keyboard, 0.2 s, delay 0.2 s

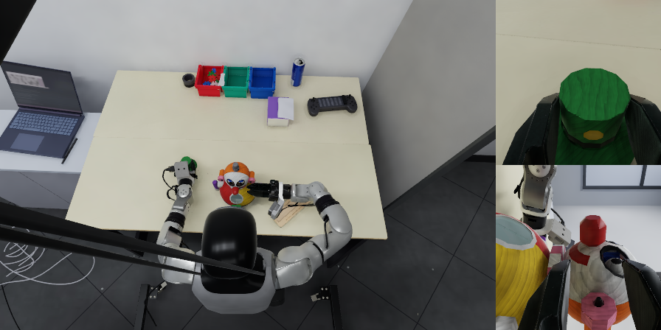R -9 882 373, -100 1 7, -1 -100 0, 35. L -268 1024 552, -12 26 96, 99 0 12, 41. Camera 1058, -2 88 47, 100 2 0

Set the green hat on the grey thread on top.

L> x41
